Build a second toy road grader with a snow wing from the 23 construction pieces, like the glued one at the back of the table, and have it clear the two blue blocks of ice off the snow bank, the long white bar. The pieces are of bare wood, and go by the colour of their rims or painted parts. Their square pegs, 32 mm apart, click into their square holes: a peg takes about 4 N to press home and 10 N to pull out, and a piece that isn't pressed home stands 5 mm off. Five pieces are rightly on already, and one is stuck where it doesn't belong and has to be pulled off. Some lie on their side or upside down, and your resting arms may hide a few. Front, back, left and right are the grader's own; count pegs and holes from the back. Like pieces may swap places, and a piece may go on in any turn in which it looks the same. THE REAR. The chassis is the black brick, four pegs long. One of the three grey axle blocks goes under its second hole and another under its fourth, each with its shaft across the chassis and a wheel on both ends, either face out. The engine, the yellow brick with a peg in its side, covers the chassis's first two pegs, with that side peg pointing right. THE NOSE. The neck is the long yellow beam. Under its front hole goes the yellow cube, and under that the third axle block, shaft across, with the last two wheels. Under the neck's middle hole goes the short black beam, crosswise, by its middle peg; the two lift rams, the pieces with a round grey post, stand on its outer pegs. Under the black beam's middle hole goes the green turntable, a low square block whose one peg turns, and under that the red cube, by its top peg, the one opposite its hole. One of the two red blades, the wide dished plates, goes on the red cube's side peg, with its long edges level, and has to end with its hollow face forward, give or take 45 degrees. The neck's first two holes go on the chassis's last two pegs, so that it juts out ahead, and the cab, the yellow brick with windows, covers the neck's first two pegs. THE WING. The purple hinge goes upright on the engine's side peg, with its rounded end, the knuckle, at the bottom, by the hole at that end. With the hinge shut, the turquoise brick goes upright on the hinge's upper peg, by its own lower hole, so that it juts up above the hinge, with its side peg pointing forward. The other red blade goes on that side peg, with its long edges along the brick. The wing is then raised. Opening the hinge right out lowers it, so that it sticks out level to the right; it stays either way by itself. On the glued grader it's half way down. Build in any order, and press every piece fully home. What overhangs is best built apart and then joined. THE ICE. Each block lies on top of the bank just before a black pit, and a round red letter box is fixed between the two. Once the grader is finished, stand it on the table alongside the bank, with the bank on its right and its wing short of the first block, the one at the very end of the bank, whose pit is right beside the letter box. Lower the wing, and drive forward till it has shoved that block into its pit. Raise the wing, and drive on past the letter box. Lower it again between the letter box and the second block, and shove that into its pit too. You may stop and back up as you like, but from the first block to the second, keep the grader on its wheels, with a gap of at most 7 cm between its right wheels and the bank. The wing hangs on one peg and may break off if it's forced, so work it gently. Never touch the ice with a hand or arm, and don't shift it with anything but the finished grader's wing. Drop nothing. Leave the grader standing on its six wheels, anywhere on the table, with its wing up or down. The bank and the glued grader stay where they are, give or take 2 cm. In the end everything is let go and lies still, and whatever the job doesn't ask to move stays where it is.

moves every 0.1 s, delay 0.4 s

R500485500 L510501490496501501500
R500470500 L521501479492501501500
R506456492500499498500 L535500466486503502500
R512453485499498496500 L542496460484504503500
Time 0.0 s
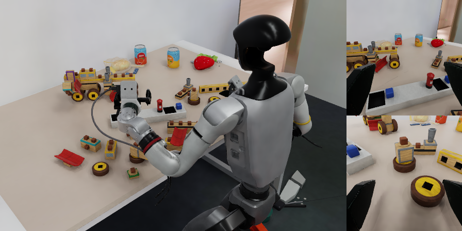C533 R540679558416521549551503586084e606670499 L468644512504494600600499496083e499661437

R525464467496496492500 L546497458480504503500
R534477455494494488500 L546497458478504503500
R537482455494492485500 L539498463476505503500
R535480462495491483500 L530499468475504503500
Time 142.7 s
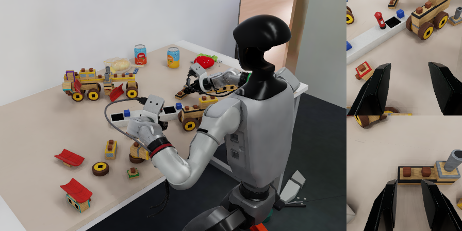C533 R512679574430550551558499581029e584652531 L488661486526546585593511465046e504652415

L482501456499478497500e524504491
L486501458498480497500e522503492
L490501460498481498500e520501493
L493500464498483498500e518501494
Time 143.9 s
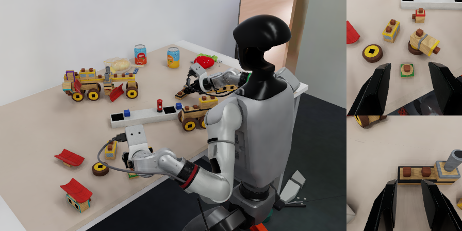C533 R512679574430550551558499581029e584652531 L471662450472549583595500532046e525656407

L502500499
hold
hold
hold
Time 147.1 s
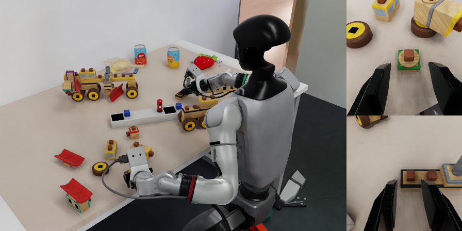C533 R508682576429550550558500582029e580652531 L469684455470549582594501533046e529663413

R498499503 L499503501
R497497501
R497497500
R497497499
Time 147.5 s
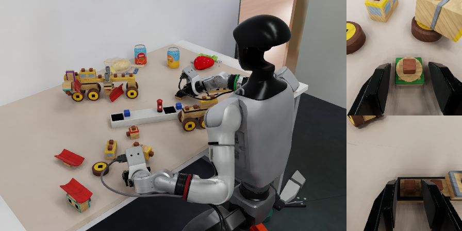C533 R505685579430551550558500581029e573651530 L468688460471550582594500533046e527665415

R497497499
R497497499
R498497499
hold
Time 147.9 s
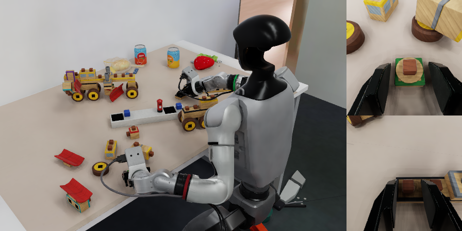C533 R505686580430551550559500581029e572651530 L468689460471550582594500533046e526665415

hold
hold
hold
R501501501499501500477 L500500500500500500472
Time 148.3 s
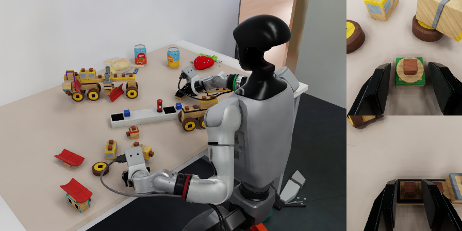C533 R504685579430550550558500582029e572650530 L468689460471550581594500533046e526665415

R501500501500501501477 L500500500500501500472
R501500501500501501489 L500500500500501500483
R500500501500500501494 L500500501500500500487
R500500501500500500494 L500500501500500500487
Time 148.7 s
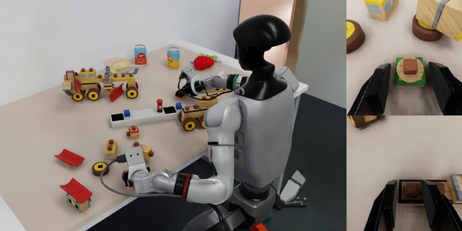C533 R504685579429550550557500582023e572650530 L468689460471550581594500533040e526665415

R501501501499500500494 L500500501500500500487
R500500500
hold
hold
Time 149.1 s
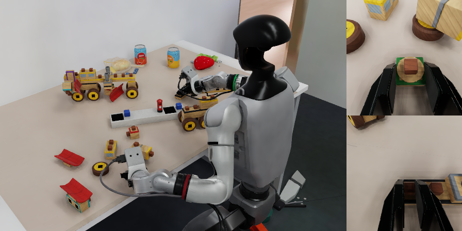C533 R504685579430550550558500582013e572650530 L468689460472551581594500533031e526665415

hold
R500490500
R500481500
R507468496500497501490
R513461494501495502490
R530463487501490501490
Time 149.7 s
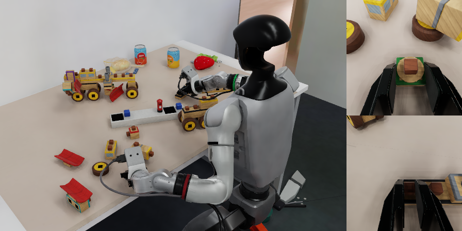C533 R504685580430551550558500581013e573650531 L468689460472551581594500533031e526665415

R542471479499485501490
R553479476500482501490
R552483473500480502490
R553487474500479503490
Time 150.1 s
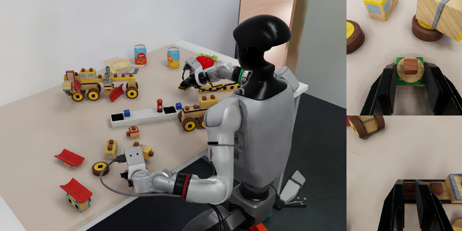C533 R509675580428550548556500583013e580647533 L468689460472551581594500533031e526665415

R553488476501479504490
R554491479501480505490
R554493481502480505490
R550498486503483505490
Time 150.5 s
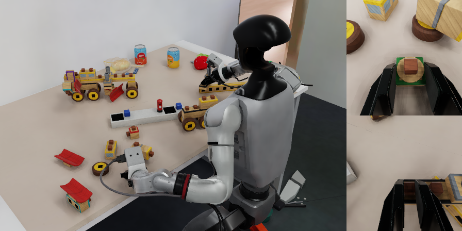C533 R531671573423554533539500592013e601642532 L468689460472551581594500533031e526665415

R547504490504485504490
R533513496505490503490
R523521500504494502490
R513524501503497500490
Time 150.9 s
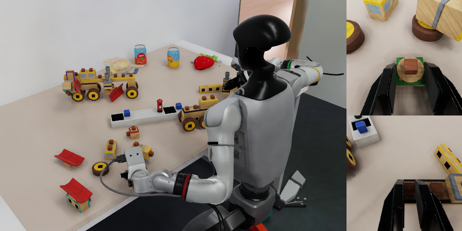C533 R552672564416553512516504599013e617634524 L468689460472551581594500533031e526665415

R510523501
R507515501501500497490
R506508500
R506504500
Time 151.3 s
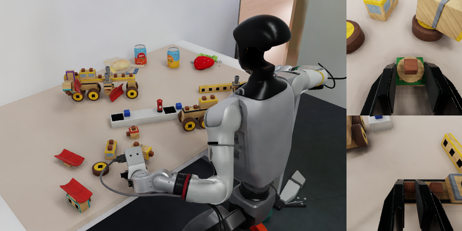C533 R561677562412548503504501600013e619637521 L468689460472551581594500533031e526665415

R505503500
R505503500
R505503500
R504502501
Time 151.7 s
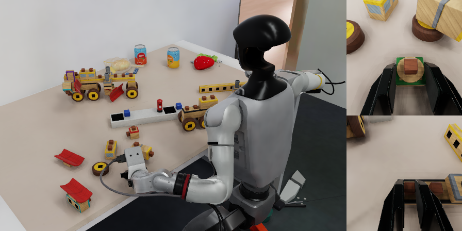C533 R562681562413549502503500600013e618640521 L468689460472551581594500533031e526665415

R503501501
R502500501
hold
hold
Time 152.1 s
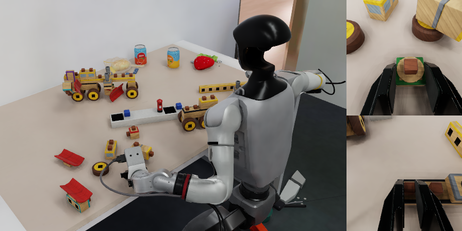C533 R563681562413549502503500600013e618640521 L468689460472551581594500533031e526665415

hold
hold
hold
hold
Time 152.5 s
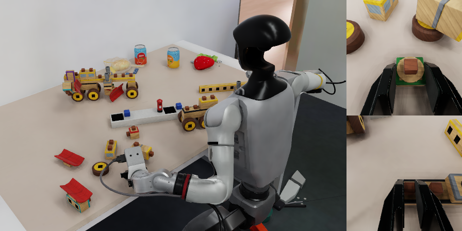C533 R564682562413550503503500600013e618640521 L468689460472551581594500533031e526665415

R500503500
R500506501
R500508501
R500510500
R500508499
R500506499
R500504498
R499503498
R499503499
